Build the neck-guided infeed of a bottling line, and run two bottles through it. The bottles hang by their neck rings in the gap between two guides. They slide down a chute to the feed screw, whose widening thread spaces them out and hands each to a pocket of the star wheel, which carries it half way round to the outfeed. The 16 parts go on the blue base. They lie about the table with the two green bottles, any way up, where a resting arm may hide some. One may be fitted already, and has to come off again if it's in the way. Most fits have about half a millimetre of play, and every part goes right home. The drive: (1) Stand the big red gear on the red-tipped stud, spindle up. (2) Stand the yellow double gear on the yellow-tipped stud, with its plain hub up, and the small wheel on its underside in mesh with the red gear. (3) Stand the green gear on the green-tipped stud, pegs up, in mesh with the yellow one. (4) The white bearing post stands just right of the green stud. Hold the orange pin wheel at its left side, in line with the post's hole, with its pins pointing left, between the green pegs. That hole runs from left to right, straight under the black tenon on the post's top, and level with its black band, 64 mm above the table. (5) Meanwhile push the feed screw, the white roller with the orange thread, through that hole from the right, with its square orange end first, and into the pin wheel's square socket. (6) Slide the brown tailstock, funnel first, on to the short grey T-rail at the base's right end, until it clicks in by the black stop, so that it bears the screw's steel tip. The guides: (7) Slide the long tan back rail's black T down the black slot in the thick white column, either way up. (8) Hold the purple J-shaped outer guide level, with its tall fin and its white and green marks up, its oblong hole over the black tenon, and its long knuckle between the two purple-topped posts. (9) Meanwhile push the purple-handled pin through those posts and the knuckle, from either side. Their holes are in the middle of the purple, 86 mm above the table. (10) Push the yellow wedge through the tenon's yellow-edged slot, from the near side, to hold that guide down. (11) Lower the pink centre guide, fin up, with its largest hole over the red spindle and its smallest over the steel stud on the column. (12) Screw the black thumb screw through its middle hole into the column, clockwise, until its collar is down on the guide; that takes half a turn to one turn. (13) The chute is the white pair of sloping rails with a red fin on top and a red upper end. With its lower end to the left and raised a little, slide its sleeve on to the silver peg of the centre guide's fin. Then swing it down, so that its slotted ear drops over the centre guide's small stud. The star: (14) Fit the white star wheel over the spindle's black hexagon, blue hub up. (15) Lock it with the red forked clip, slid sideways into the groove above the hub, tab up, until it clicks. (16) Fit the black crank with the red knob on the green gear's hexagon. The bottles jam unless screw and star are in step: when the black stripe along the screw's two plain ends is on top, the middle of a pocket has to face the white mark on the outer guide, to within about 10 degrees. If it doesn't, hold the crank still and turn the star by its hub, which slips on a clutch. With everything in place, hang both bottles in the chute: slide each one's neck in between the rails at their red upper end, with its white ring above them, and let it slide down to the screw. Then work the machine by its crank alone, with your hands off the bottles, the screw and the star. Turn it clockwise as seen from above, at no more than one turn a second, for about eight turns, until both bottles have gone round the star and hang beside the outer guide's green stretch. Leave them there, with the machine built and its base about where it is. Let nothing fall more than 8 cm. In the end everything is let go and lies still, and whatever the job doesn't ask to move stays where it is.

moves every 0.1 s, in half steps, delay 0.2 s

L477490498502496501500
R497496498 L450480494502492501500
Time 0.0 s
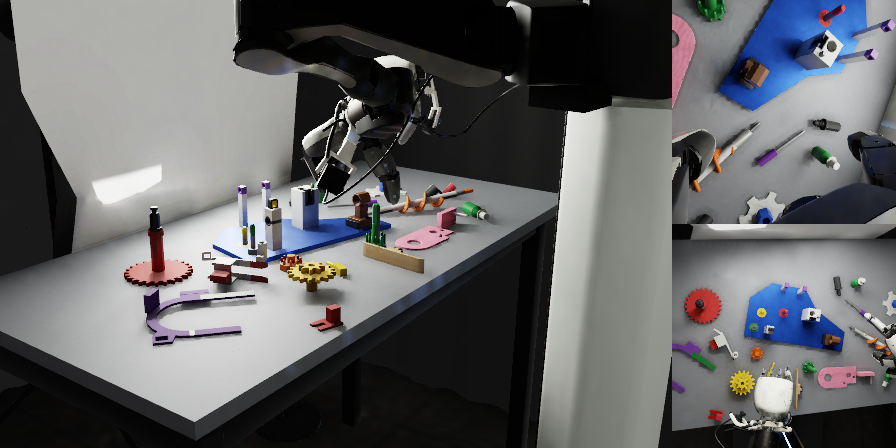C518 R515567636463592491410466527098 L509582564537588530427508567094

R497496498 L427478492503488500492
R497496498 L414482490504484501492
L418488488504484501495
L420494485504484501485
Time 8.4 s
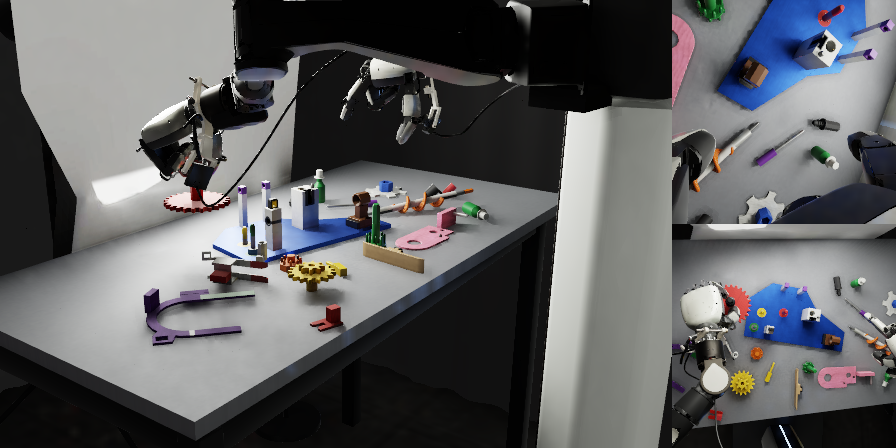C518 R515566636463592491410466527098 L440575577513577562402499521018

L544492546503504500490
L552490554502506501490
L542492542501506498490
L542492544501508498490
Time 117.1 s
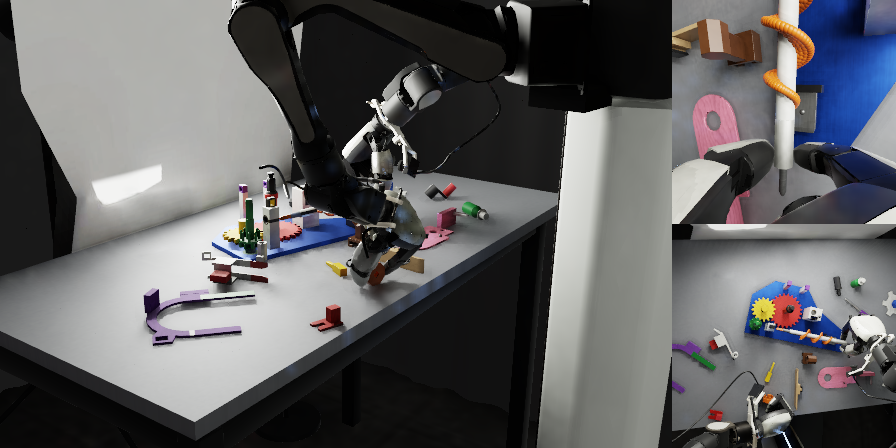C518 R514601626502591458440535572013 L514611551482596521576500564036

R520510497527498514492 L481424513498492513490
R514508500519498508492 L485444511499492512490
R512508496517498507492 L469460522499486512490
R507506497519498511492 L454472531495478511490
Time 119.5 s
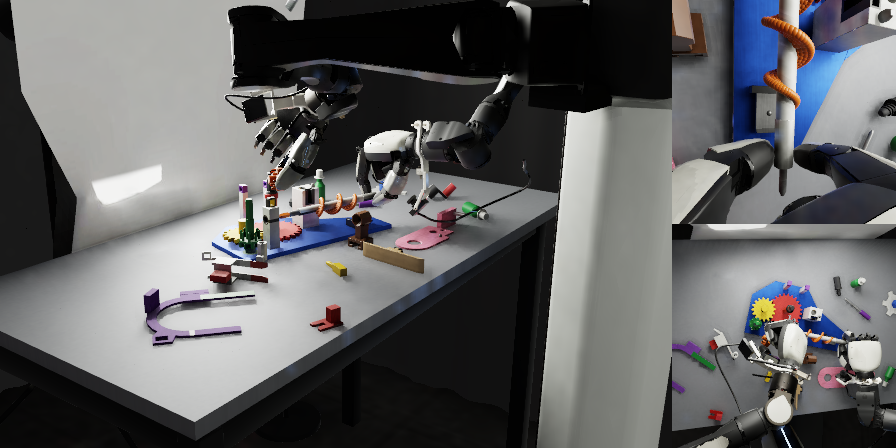C518 R514601626460591510439466571013 L472579580472595484468506594036

L476486517509478501490
L481502513503482502490
L483516510502480501490
L487514508502486501490
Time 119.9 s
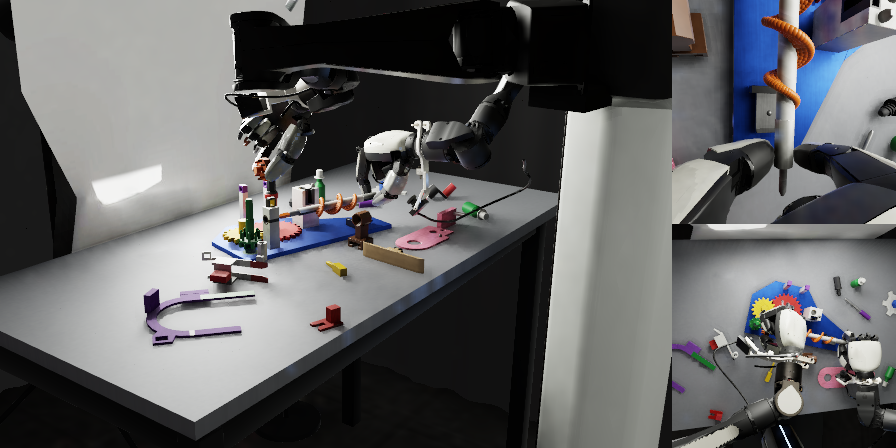C518 R514601626460591510439466571013 L466576584475596487449499586036

L495516504499490502490
L498518503499490502490
L499516502499492502490
L500514500
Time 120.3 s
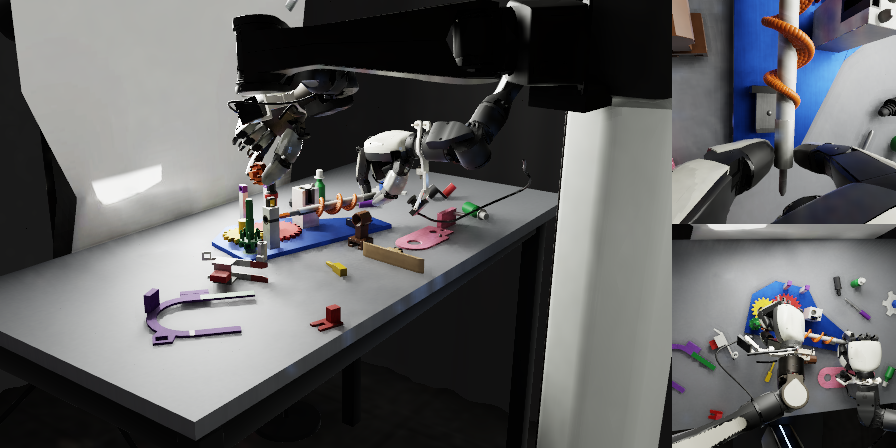C518 R514601626460591510439466571013 L464579586476596485441498581036

L500514500500496500490
L500514500
L500510503
L499508502
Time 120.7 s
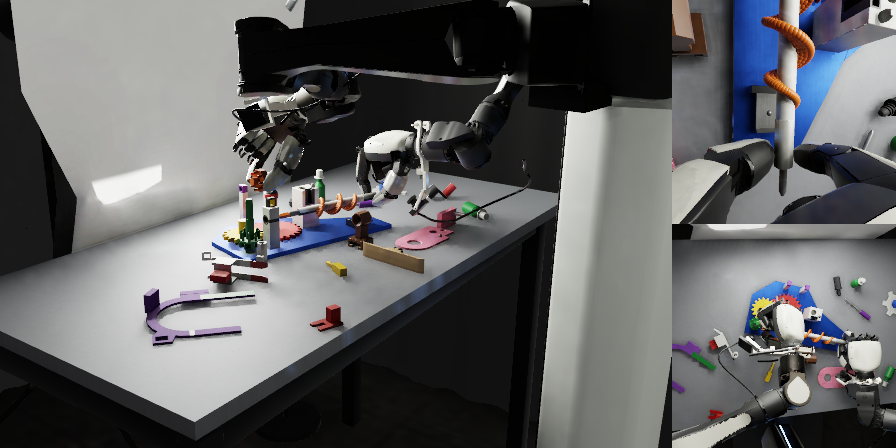C518 R514601626460591510439466571013 L465582586476596484438498579036

L500508500
L500504500
hold
hold
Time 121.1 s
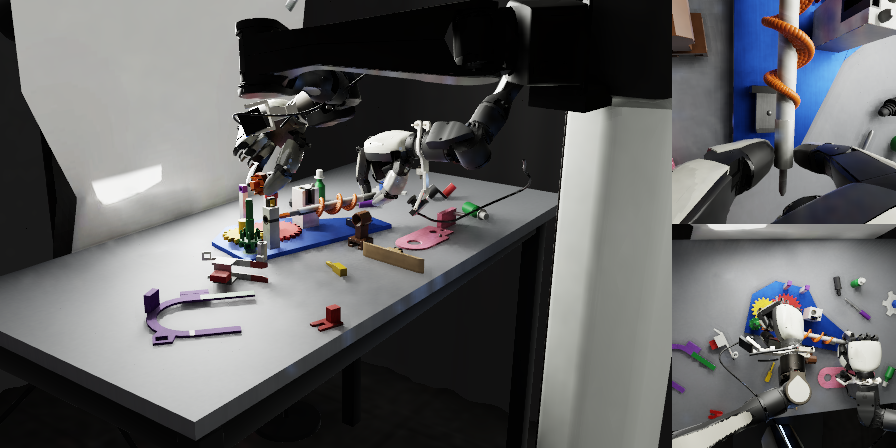C518 R514601626460591510439466571013 L465583586476596484438498578036

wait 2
R495502497497500498492
R490502493493500495492
R491502491493500495492
R485496490
R484496491
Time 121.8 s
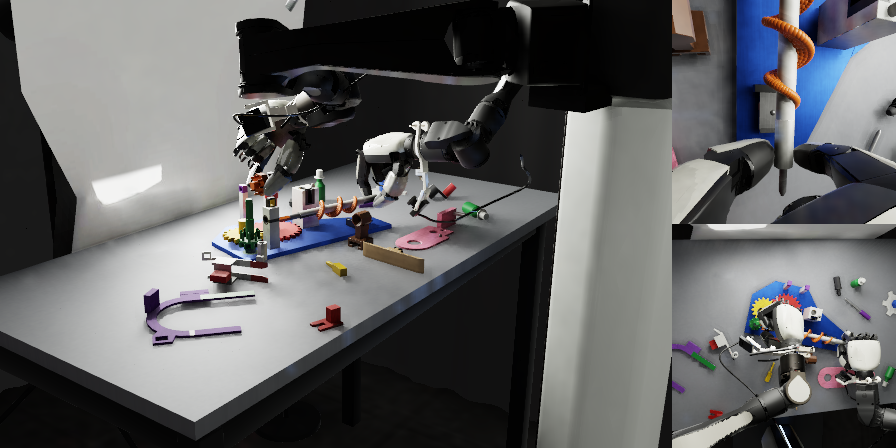C518 R514602625463593508438469572013 L465583586476596484438498578036

R484498488
R485498487
R486498488
R486500488
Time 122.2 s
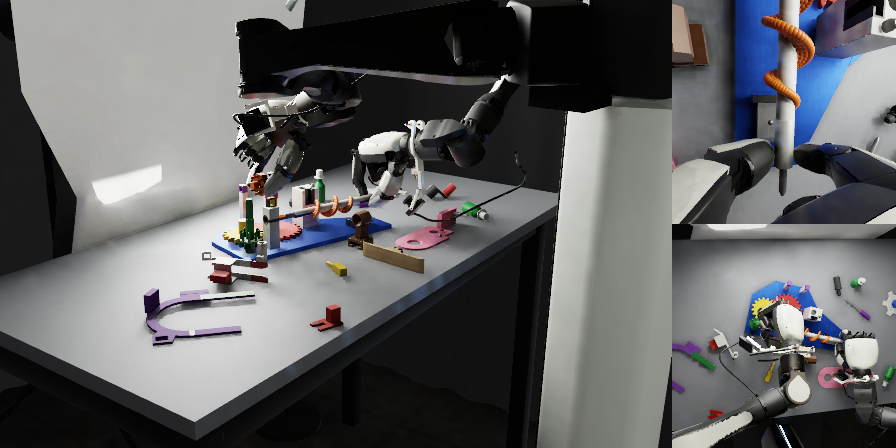C518 R512601624463593507439469573013 L465583586476596484438498578036

R486500488
R488500489
R493500493
R496498495
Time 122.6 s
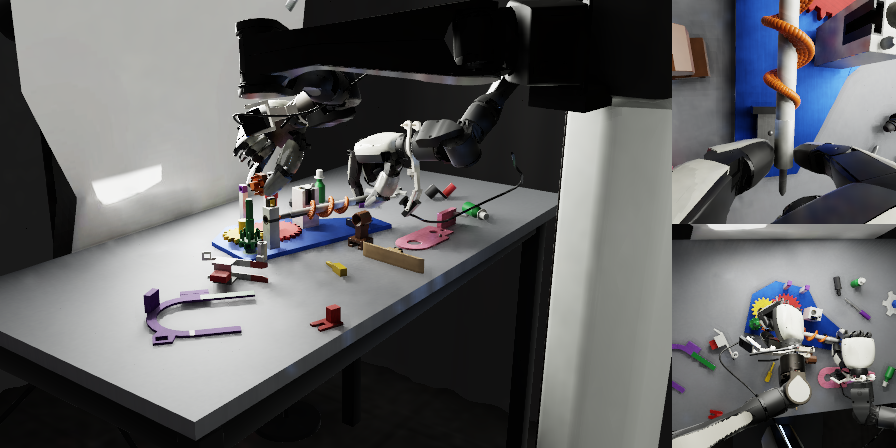C518 R510601623463592507438469573013 L465583586476596484438498578036

hold
hold
L500506500499502502490
L500512500
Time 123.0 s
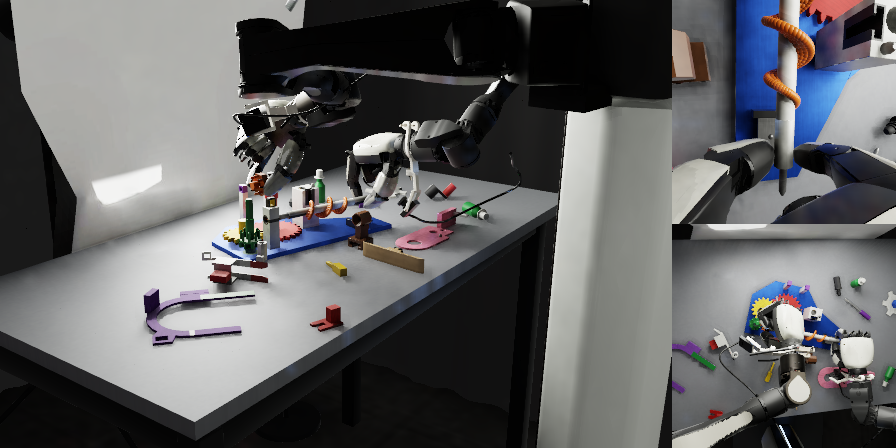C518 R510601622463593507438470573013 L465583586476596484438498578036

L500516500
L500516500
L500516500
L501514498
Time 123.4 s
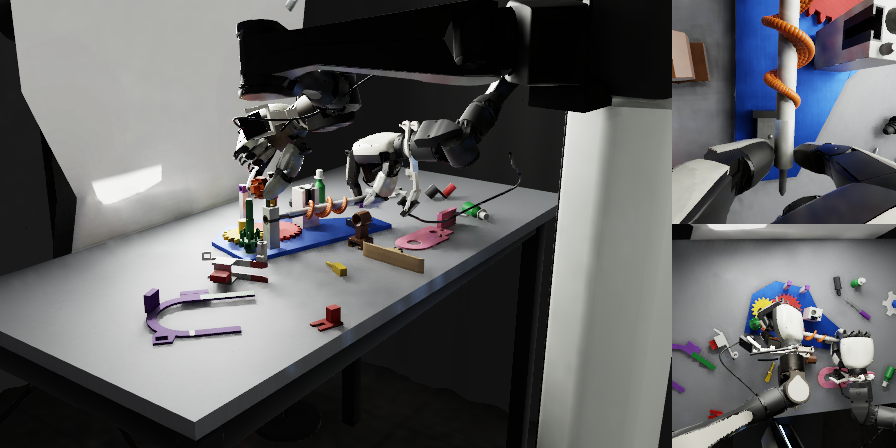C518 R510601622463593507438469573013 L465585586475595484438498579036

L501514498
L500514500
L500514500
L500516500
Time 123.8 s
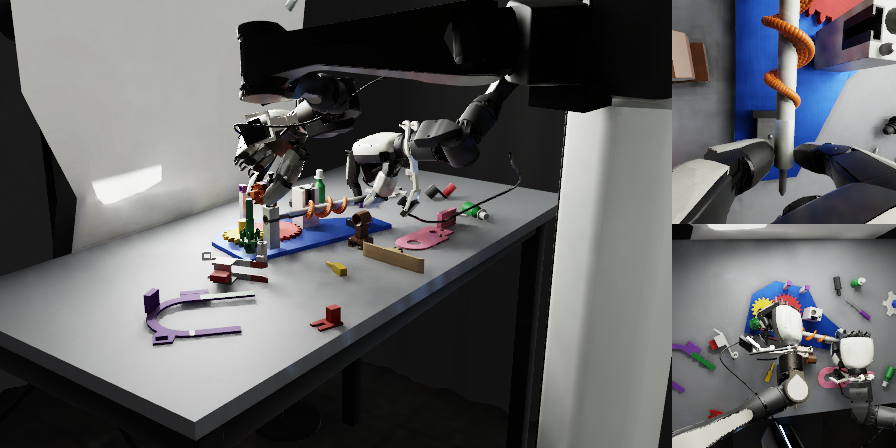C518 R510601622463593507438469573013 L465588586475595484438497579036

L500516500
L501514498
L501514498
L500516500
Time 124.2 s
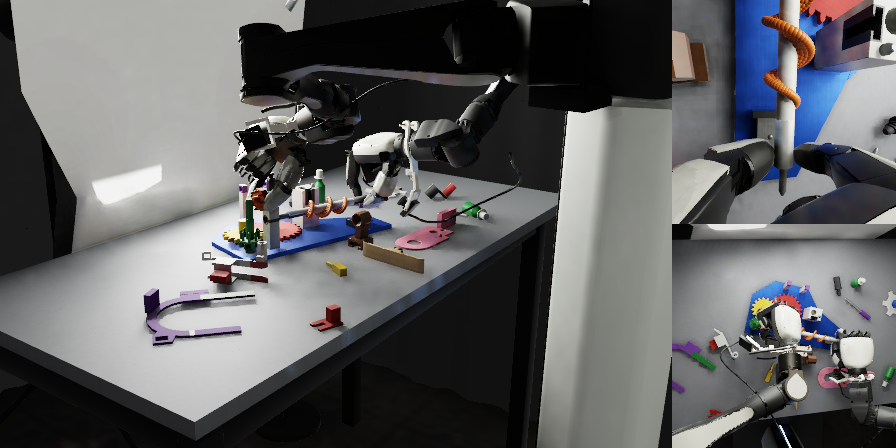C518 R510601622463593507438469573013 L465591586475595484438498579036

L500516500
L500514500
L500514500
L500514500
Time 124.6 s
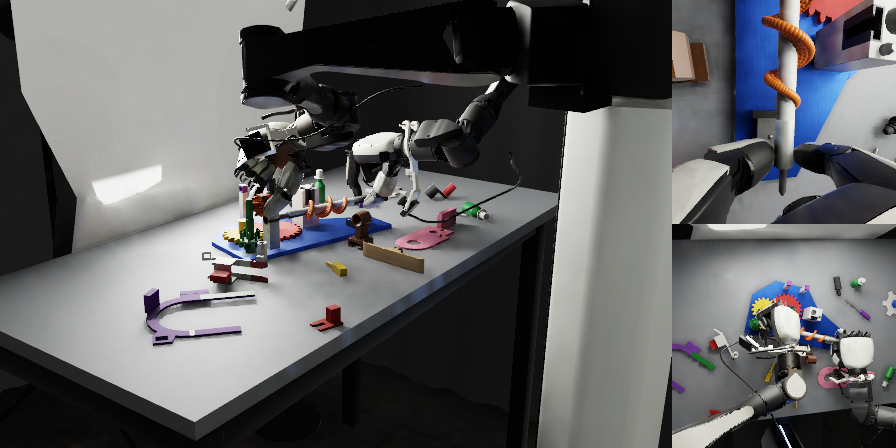C518 R510601622463593507438469573013 L465593586475595484438498579036

L501516498
L501516498
L501514498
L500514500
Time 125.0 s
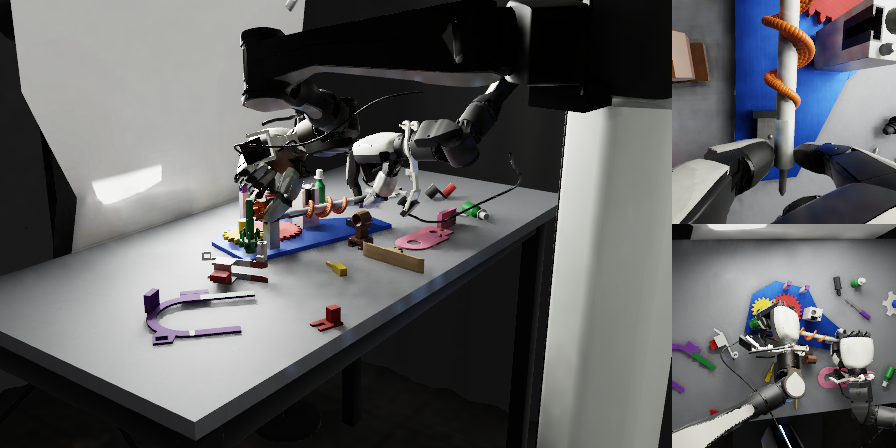C518 R510601622463593507438469573013 L465596586475595484438497579036

L500516500
L500512500
L501508498
L500508500
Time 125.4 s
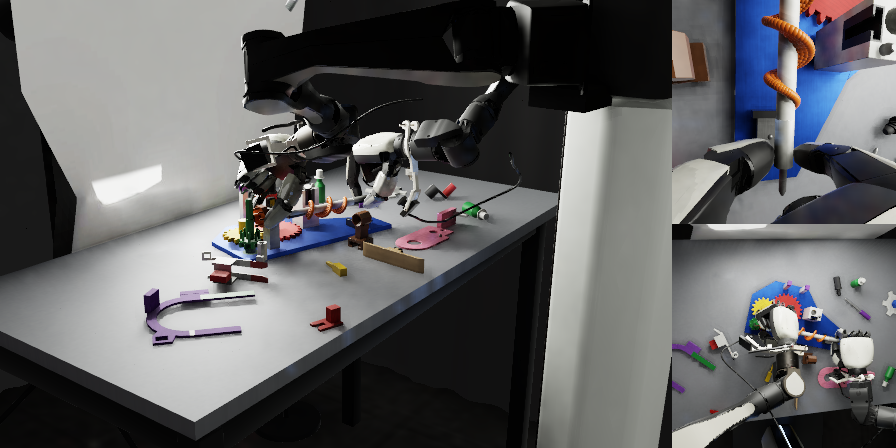C518 R510601622463593507438469573013 L465598586475595484438497579036

L501510498
L501512498
L502512497
L503510495
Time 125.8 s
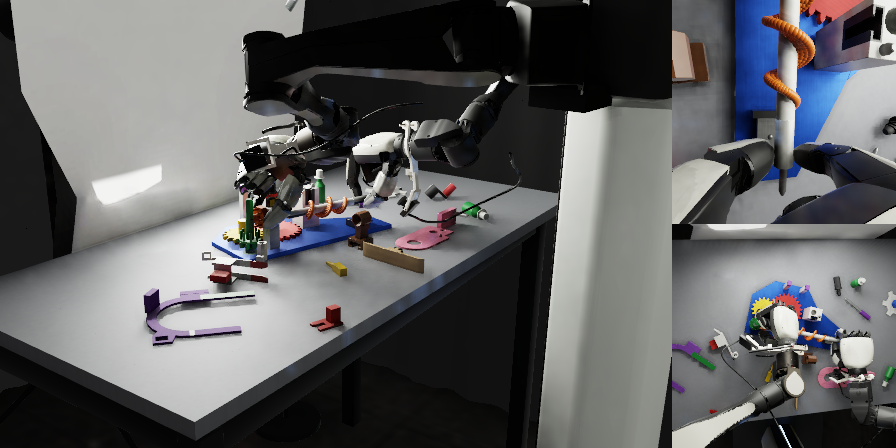C518 R510601622463593507438469573013 L464599587474595484439496579036

L505510493
L505510493
L500500500500500500490
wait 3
L500498497495500497490
L499494494491498491490
L502492494491496491490
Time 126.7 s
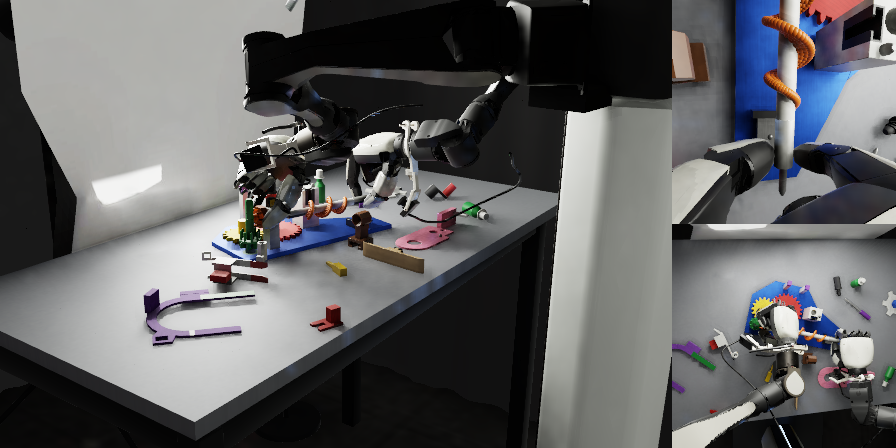C518 R510601622463593507438470573013 L464599587473595484439496579036

L505492493495498494490
L505496496
L503498500
hold
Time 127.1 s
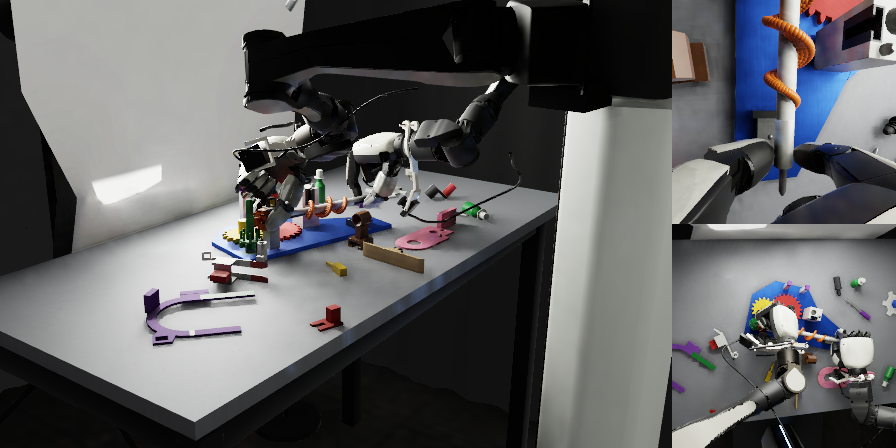C518 R510601622463593507438470573013 L465599585480595478438505578036

L498500503
L497502505
L497502505
L494500505
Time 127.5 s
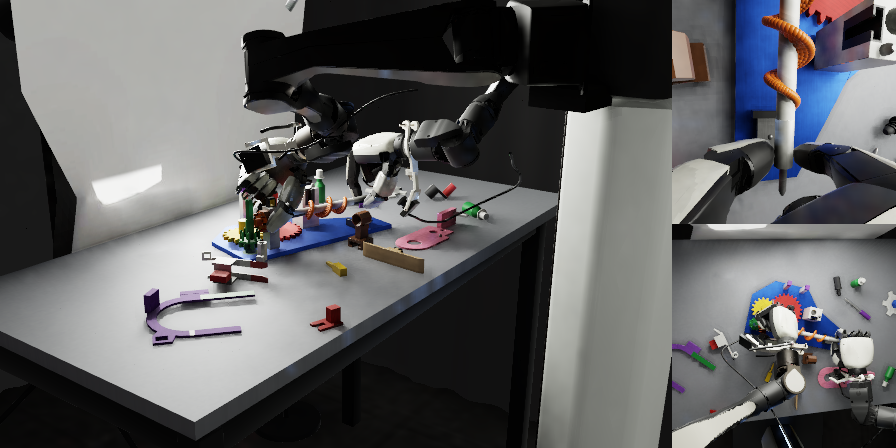C518 R510601622463593507438470573013 L466600585480595478438505578036

L494498508
L494496508
L495494507
L497494505
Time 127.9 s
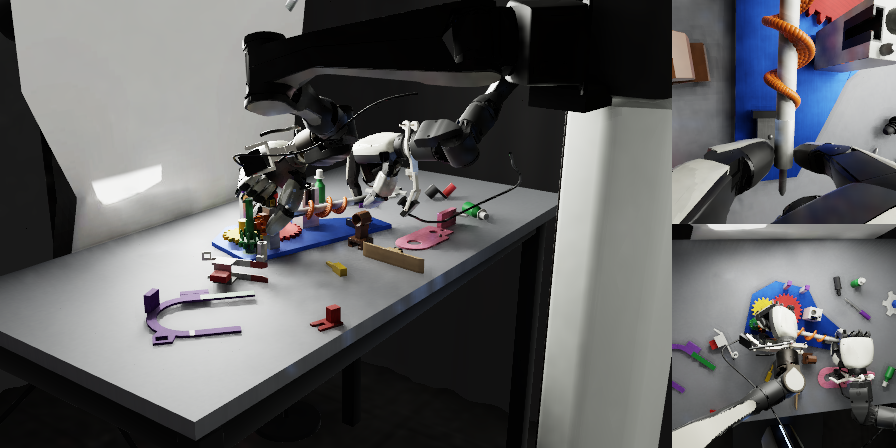C518 R510601622463593507438470573013 L465602585480595478438505578036

L497494505
L497494505
L498494503
L497496500
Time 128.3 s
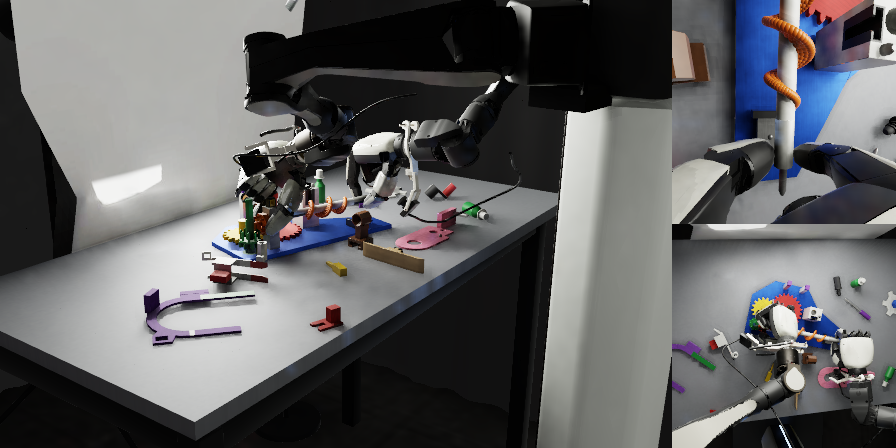C518 R510601622463593507438470573013 L465602585479595478438504579036

hold
hold
hold
hold
L496494502
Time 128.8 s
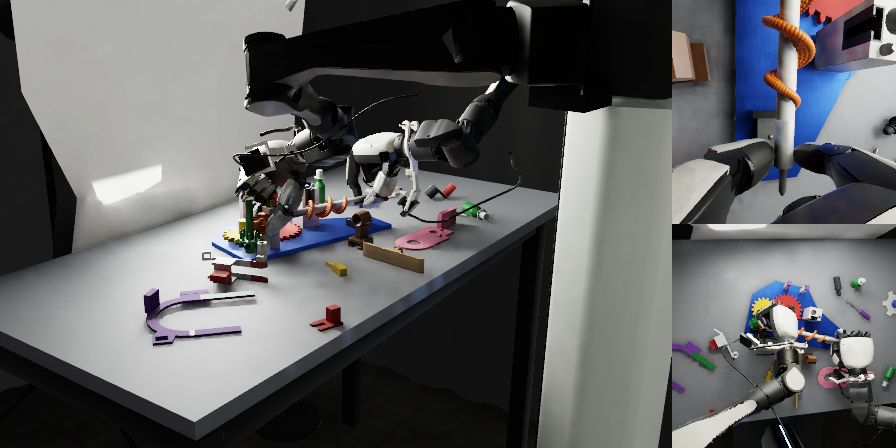C518 R510601622463593507438470573013 L465602585479595478438504579036

L492490501
L494492501
L497496500
hold
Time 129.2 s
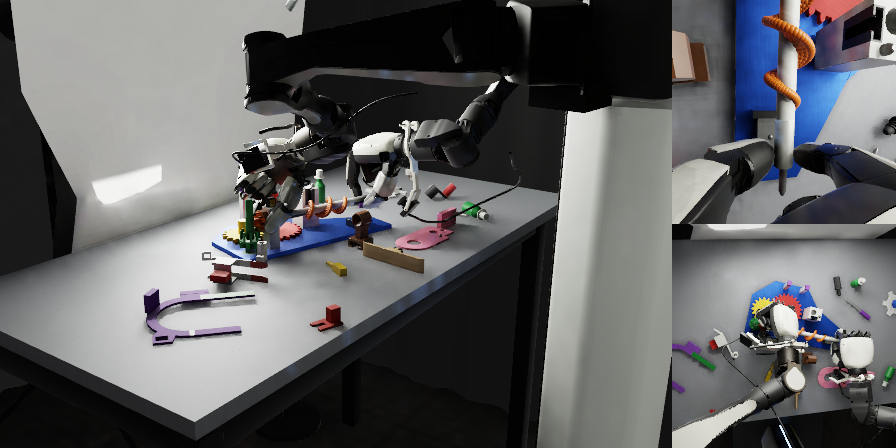C518 R510601622463593507438470573013 L465600586478595479438503579036

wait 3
L504502498
L508504499
L507506497
L504506498
L502504497
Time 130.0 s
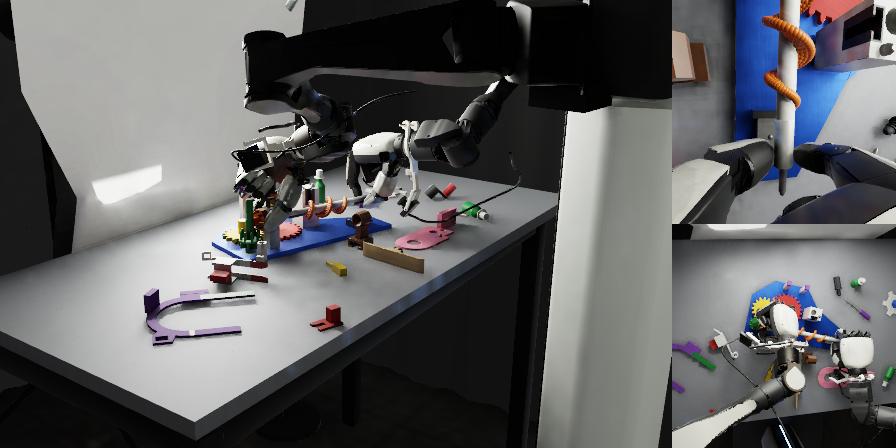C518 R510601622463593507438470573013 L464600586478595479438503579036

L501504498
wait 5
R500502497503500502492
R501504496506500502492
R496502492
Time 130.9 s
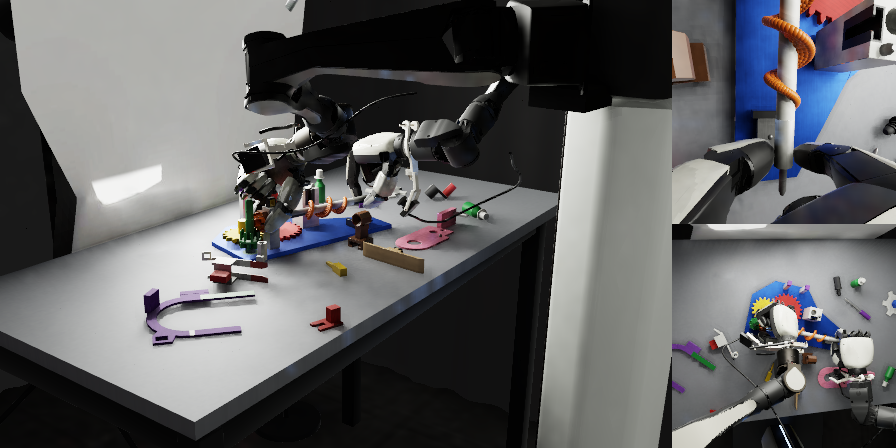C518 R510601622462592508438469572013 L465601586478595479438504579036

R491498491
R490500490
R491500491
R491500491
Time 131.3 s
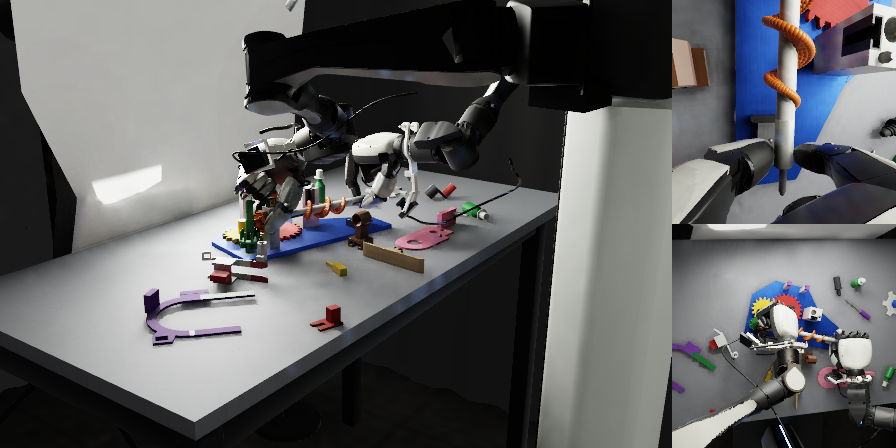C518 R509601621462592509439467572013 L465601586478595479438504579036

R490500490
R488500489
R488500489
R500500500500500500492
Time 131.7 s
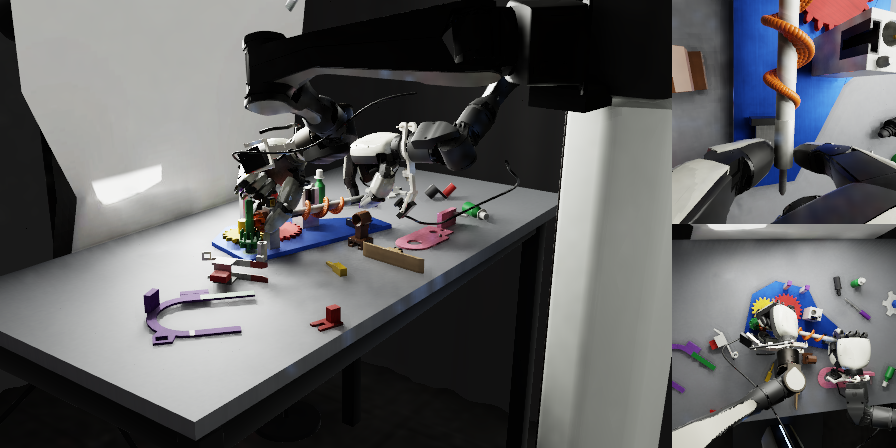C518 R508601621463592511439467572013 L465601586478595479438504579036

R500500500
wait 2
L498496499
L497494498
R499498494493500495492 L498496499
R500498493488502489492
R496496492491502491492
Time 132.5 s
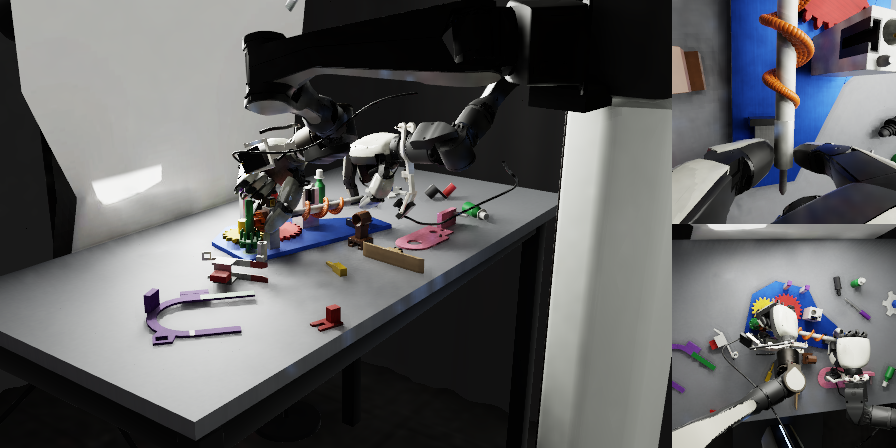C518 R508601621464593511439468573013 L465600586478595479438504579036

R491496491
R492498494
R490498493
R491498489
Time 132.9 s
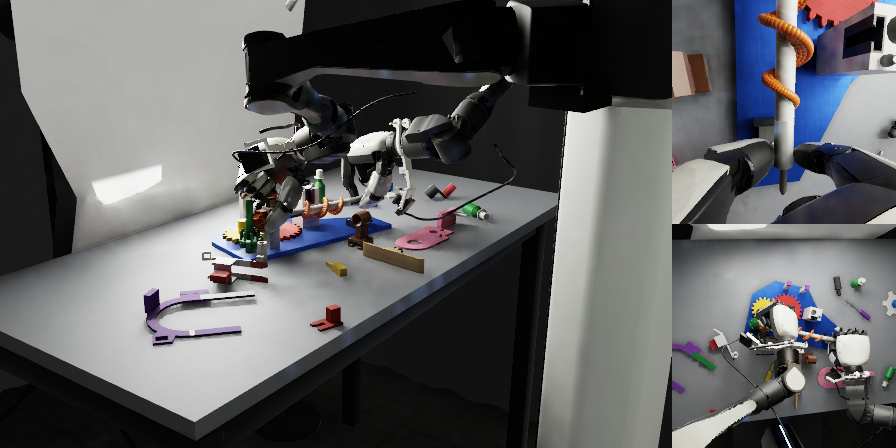C518 R508601621468595508439474575013 L465600586478595479438503579036

R488498486
R489498487
R489498487
R490498486
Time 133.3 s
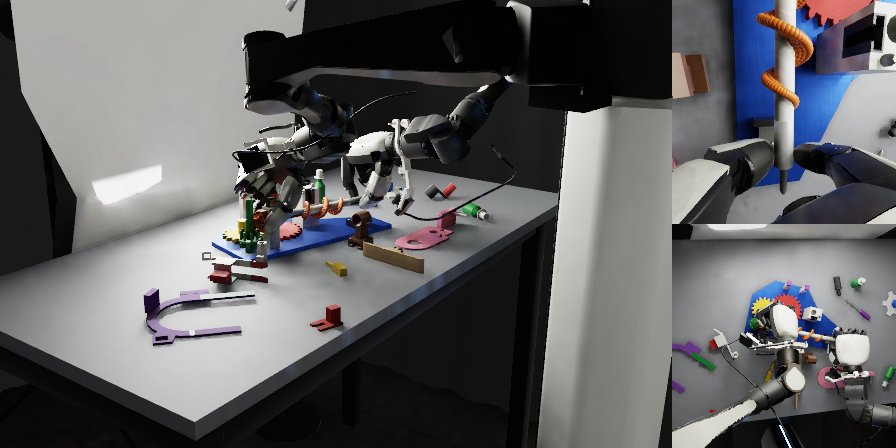C518 R508601621469595508440474575013 L465600586479595479438504579036

R490498486
R490496486
R490496486
R500500500500500500492
R500500500
hold
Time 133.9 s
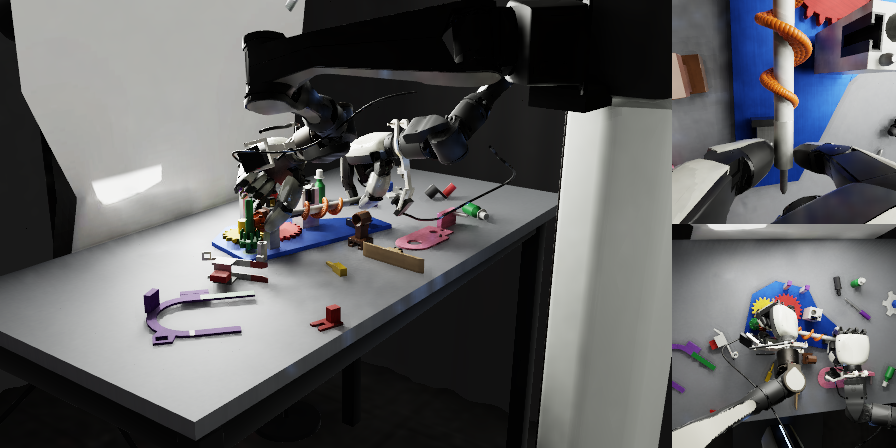C518 R508602621469595509440474575013 L465600586479595479438504579036

hold
L500500500500500500514
L500500500500500500512
L500500500500500500507
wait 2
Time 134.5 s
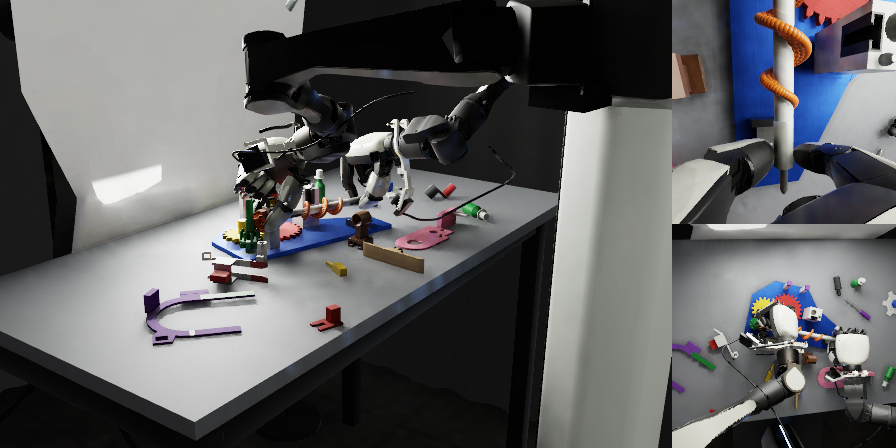C518 R508602621469595509440473575013 L465600586479595479438504579037

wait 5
R502498497496502495492
R505494493493502490492
R501494496486502485492
R495496497478500482492
R491498496485498490492
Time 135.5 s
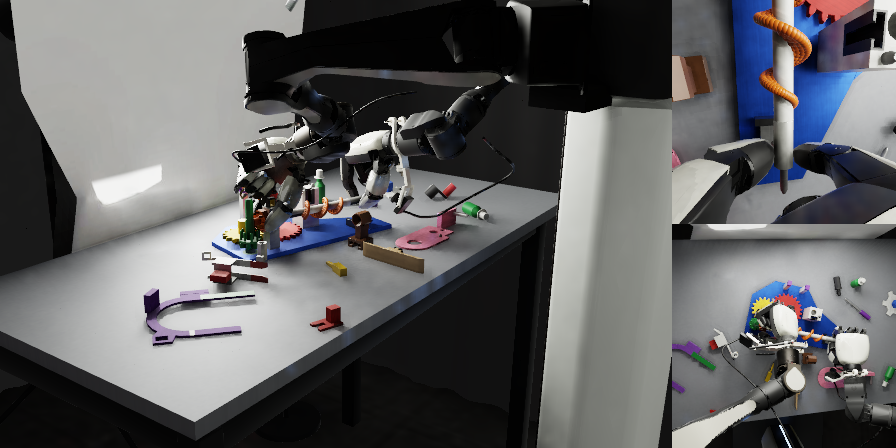C518 R508601620475597505440481578013 L465600586479595479438504579037

R487496491491498499492
R489498487
R486498485
R483498483496496502492
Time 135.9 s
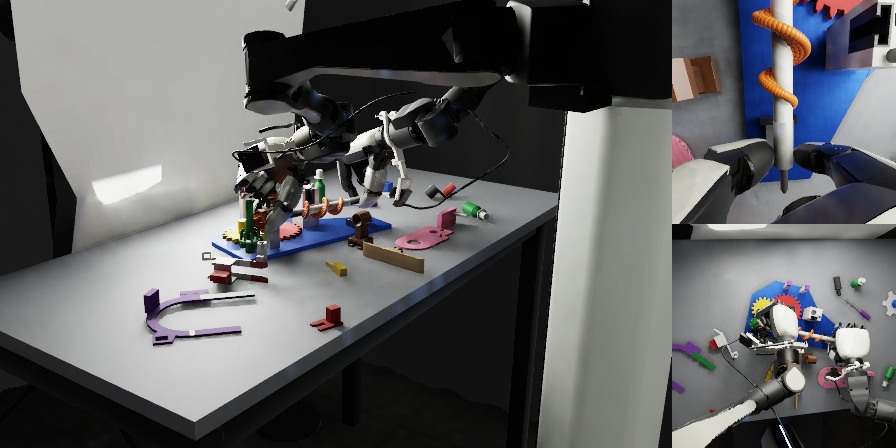C518 R508601621481598499440489579013 L465600586479595479438503579037

R500500500500500500492
R500500500
hold
hold
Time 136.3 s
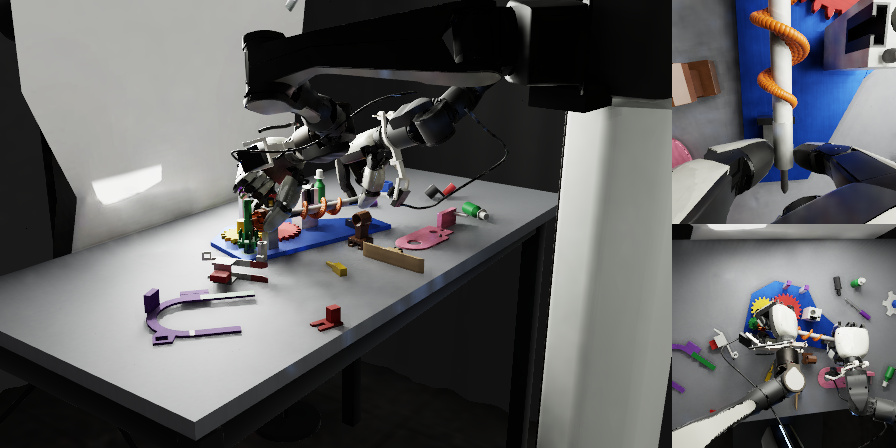C518 R507601621482598499440490580013 L464600585478595479438503578037

R500500497493500495492
R500500497487498491492
R497498498484498488492
R496498499482498487492
R497498498481498489492
R497498498483498490492
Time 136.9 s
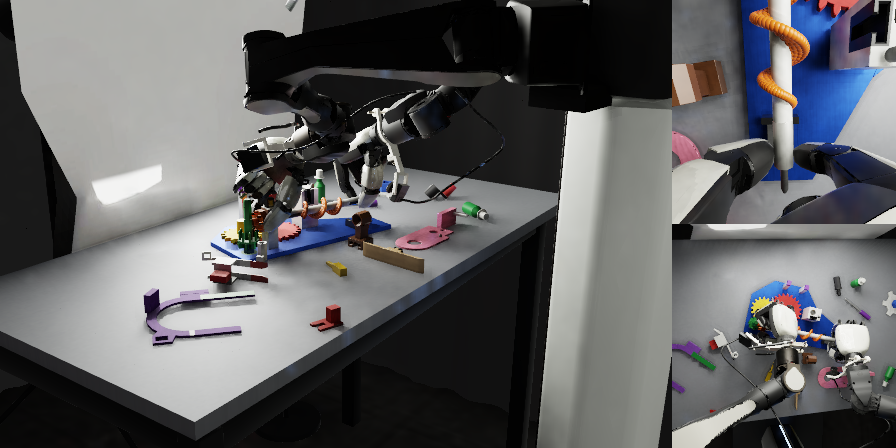C518 R507601620488599492440500580013 L464600585478595479438503578037

R497498498483500490492
R495498497481500489492
R496498492481498489492
R493498490480498491492
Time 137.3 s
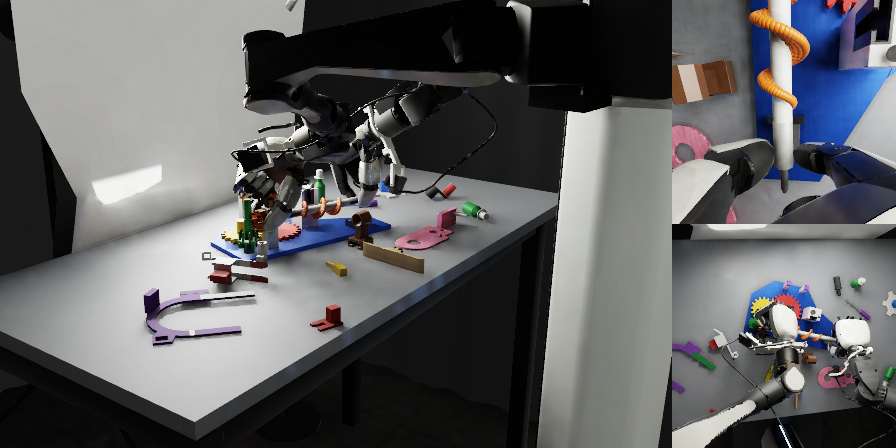C518 R507601620498598479441515579013 L464600585478595479438503578037

R494498488480498491492
R493498490480498491492
R493498490486498495492
R494498488491500499492
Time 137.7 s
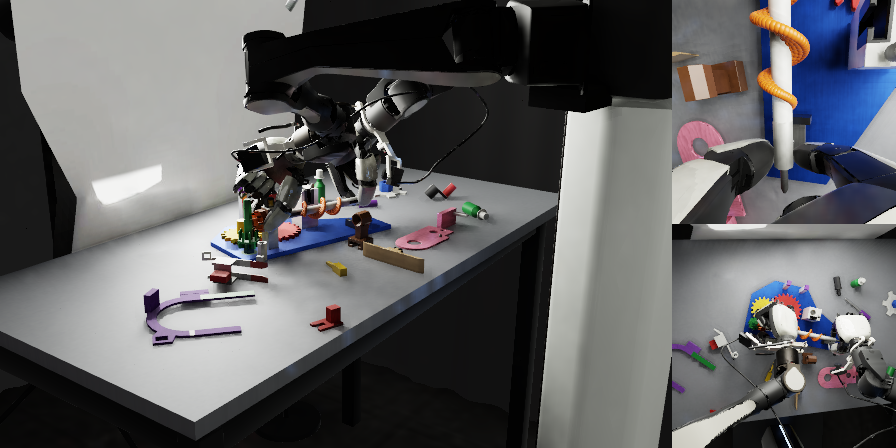C518 R507601620505596471442527577013 L464600585478595479438503578037

R495500487494500501492
R495500487
R496500488
R496500488494500501492
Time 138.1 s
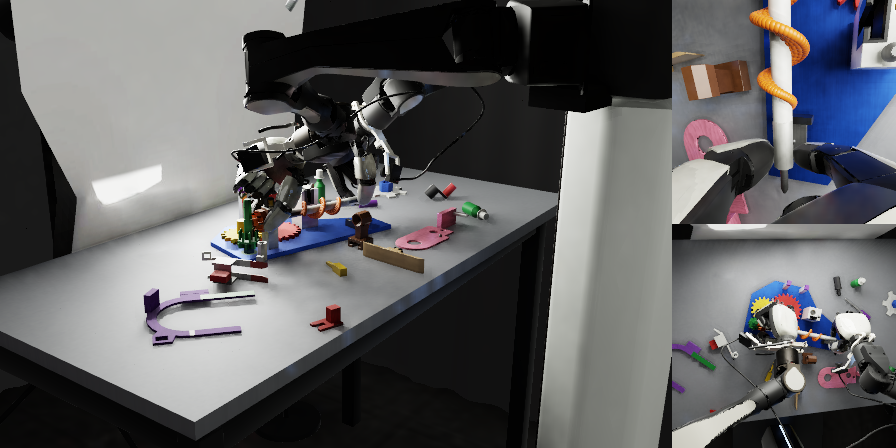C518 R507601621507595468443530576013 L464600585478595479438503578037

R495500487494500501492
R495500489
R495500489
R496500488
R496500488 L500500500500500500460
R495500489 L500500500500500500460
R495500489 L500500500500500500468
R496500488 L500500500500500500468
R496500488 L500500500500500500468
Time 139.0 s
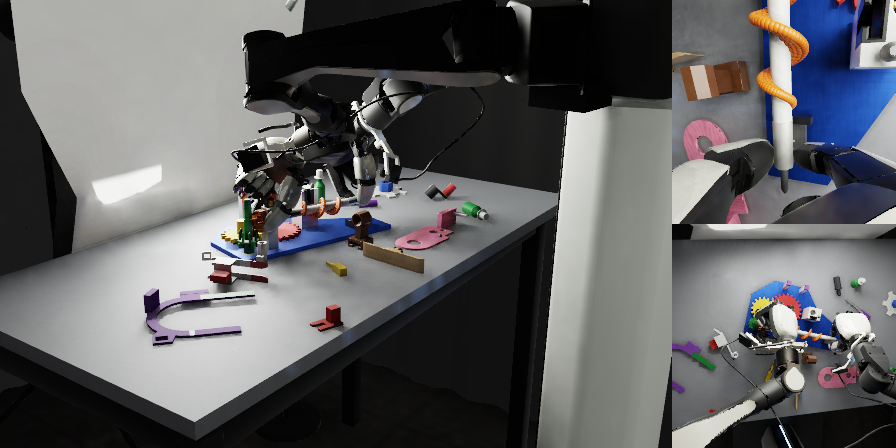C518 R507601621507595468443530576013 L464600585478595479438504578036

R496500488 L498500499508500506490
R496500488 L497502498515500513490
R495498489 L500502500517502517490
R495498489 L503502500517502517490
R497500490 L503500500520502517490
R496498492 L502500501520502517490
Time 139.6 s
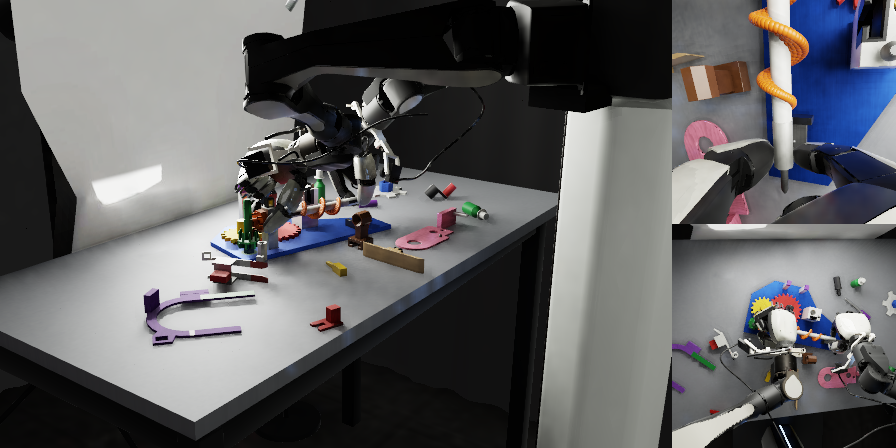C518 R507601620507594468443530577013 L464600585471595488438491578036

R496498492 L502502501517502517490
R496498492 L502502501517502517490
R496498492 L500502500517502514490
R497498493 L497500500515502513490
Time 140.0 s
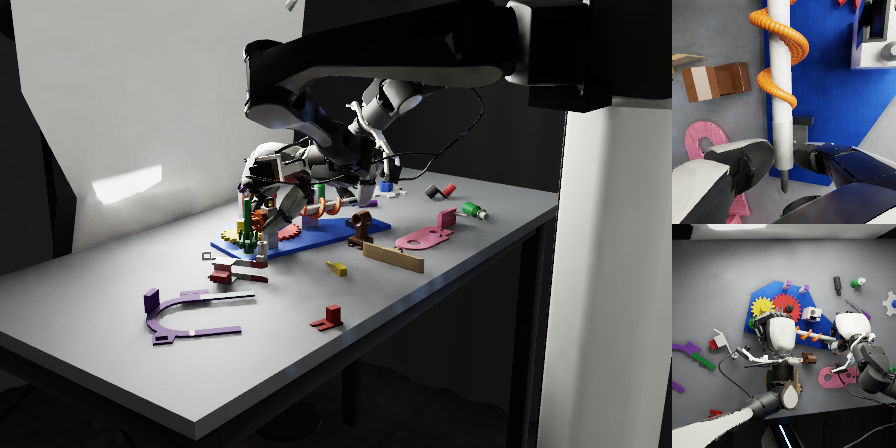C518 R507601620507594468443531577013 L464600585461592501440473575036

R497500493 L499500502509502509490
R496498495
R496498495
R496498495
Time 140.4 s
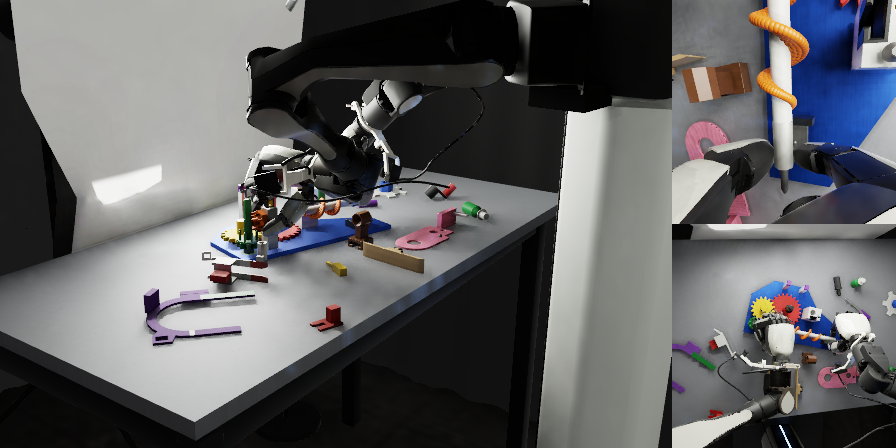C518 R507601620507594467443531577013 L464600585455589509442463573036

R498500496
R498500496
R498498496
R498498496
R498500496
R498500496
R498500496
R498500496 L502502501500500500515
R498500496 L500502500500500500515
R498500496 L502500501500500500510
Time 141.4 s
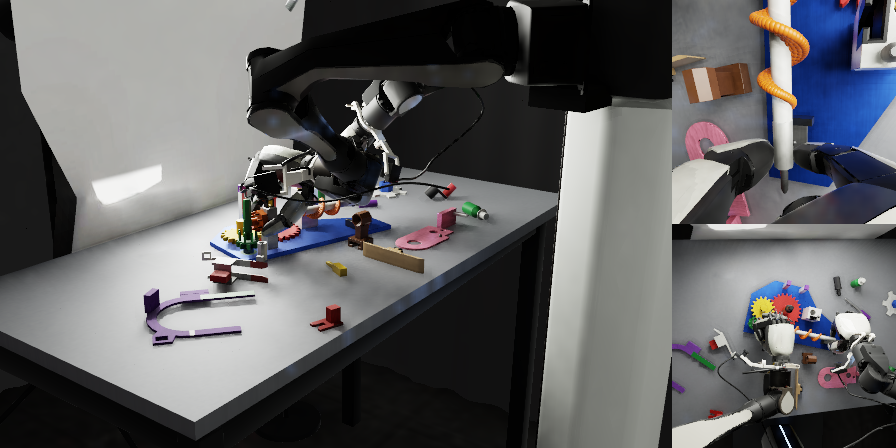C518 R507601620507594467443531576013 L464600585454588509443462573036

R498498496 L501500498500500500506
R498500496 L498498496500498500505
R498500496 L497498498
R498500496 L497498498
